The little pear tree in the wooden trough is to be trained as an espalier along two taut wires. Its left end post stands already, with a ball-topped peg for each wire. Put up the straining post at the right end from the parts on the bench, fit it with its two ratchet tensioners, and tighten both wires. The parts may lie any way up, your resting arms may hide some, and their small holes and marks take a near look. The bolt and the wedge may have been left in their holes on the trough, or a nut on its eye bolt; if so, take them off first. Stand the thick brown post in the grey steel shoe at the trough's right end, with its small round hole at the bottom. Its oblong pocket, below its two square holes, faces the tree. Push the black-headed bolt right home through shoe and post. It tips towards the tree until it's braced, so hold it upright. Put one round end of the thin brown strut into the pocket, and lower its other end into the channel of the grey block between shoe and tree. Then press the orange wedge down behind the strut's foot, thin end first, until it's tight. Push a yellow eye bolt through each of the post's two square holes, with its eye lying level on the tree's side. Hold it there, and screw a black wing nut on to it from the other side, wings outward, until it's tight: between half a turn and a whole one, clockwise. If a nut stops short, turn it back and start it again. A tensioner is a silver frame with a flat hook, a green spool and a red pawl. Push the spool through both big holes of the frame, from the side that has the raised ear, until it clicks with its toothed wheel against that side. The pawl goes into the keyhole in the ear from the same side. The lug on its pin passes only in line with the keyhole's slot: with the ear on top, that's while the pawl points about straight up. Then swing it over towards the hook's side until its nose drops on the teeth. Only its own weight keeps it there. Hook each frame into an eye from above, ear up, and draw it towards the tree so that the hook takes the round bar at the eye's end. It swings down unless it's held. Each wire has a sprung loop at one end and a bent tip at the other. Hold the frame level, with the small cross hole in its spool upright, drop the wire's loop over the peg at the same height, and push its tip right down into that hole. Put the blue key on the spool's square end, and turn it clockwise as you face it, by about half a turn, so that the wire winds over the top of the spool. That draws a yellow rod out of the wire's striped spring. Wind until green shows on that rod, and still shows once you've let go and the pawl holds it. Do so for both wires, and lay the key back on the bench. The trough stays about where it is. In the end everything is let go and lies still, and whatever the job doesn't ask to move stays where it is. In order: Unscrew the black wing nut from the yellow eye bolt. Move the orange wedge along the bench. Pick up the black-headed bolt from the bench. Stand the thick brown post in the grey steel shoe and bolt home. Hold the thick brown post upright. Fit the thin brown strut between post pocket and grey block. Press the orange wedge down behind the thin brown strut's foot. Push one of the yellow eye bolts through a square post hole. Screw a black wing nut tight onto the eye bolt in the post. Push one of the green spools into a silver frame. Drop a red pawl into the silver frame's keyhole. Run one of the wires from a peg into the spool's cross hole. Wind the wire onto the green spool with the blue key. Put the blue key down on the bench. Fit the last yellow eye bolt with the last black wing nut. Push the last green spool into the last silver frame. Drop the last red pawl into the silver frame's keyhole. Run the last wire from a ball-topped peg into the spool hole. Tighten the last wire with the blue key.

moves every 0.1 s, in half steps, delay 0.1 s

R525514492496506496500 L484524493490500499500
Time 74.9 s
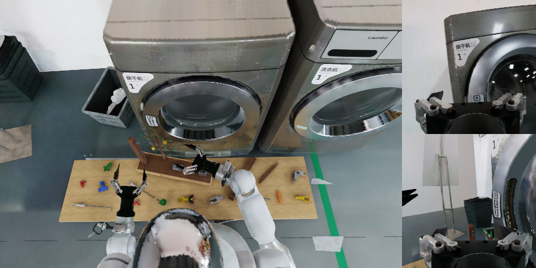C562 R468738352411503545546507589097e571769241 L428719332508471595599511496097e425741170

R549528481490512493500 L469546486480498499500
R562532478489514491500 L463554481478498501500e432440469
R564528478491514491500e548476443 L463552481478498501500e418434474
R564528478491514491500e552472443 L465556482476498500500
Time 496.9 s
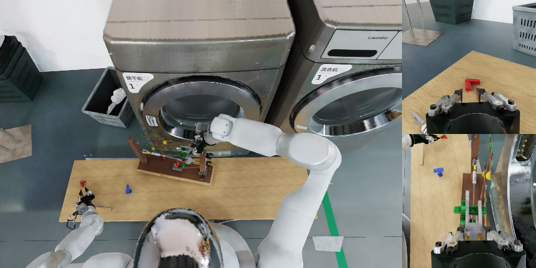C562 R481765365452588508516500599030e577650311 L321839341448546572580497560025e362732234

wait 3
L495506510
L489512517
L485512521
L483510517
L487508513
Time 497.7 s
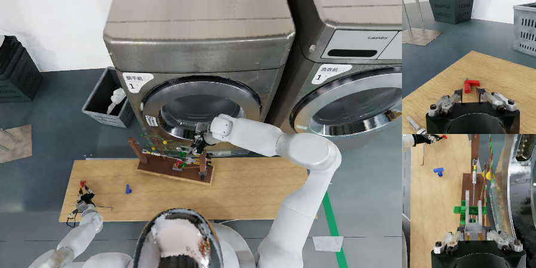C562 R481765365452588508516500599030e577650311 L319841345448546572580497560025e364735236

L489506511
L491506511498502498500
L491506511
L491504509e510514501
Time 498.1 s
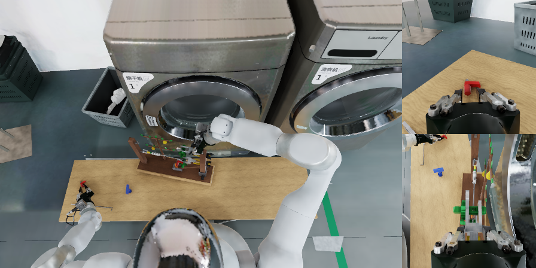C562 R481765365452588508516500599030e577650311 L317843347449547572580496559025e366737238

L495504508e512516499
L494506506
L494504504500500502475
L498500502500500502475
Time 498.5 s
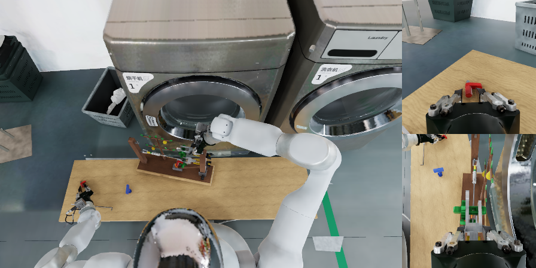C562 R481765365452588508516500599030e577650311 L316844348449546572580497559020e367739238

L500500502500500500486
L500500502500500500489
L502500502500500500488
L502500502500500500488
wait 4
L510482503500502498490
L522464507502502494490
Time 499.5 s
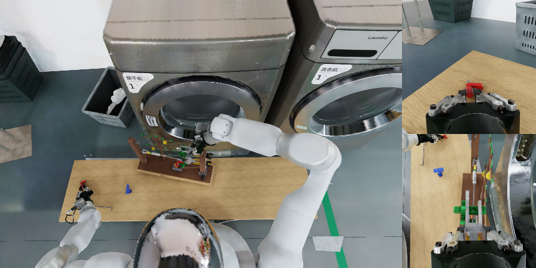C562 R481765365452588508516500599030e577650311 L317843348449547572580496559012e366738238

L541464519505506488490
L564476526505508484490
L545488517503506490490
L545492517503506490490
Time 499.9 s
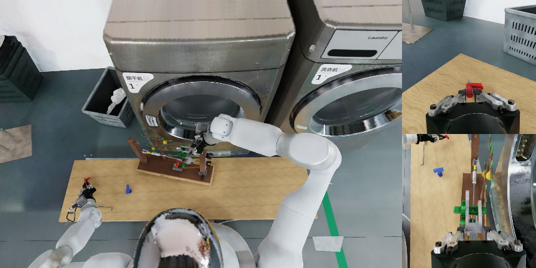C562 R481765365452588508516500599030e577650311 L326838352456549575582488556012e364734235

L555494518505506484490
L567494525505508482490
L567492521505508484490
L569488521505508484490e505506486
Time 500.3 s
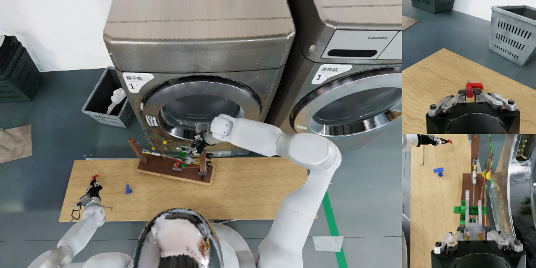C562 R481765365452588508516500599030e577650311 L336837355464551578583479552012e363734235

L571488521505508482490e505508484
L571486521507508482490
L571484519505508482490
L573486517505508482490
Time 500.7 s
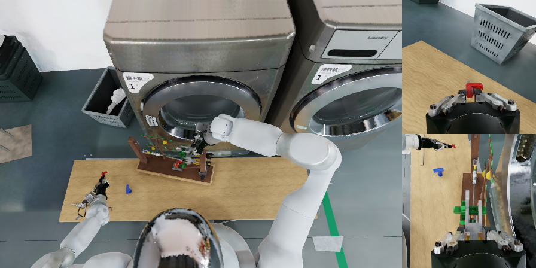C562 R481765365452588508516500599030e577650311 L350835359474552582582467546012e364734233

L543488511505506490490
L542488507503506490490
L557484510503508484490
L571478515505508482490
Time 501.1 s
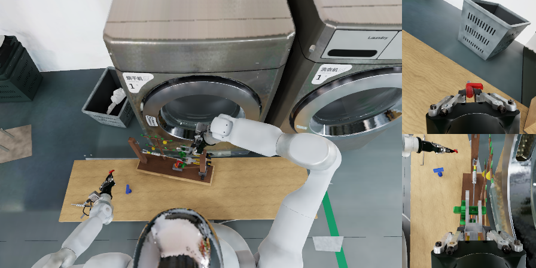C562 R481765365452588508516500599030e577650311 L364832362485552584580456541012e364734232

L542484509505504490490e505506490
L544484507505506490490
L558480506503506486490
L572474509505508482490
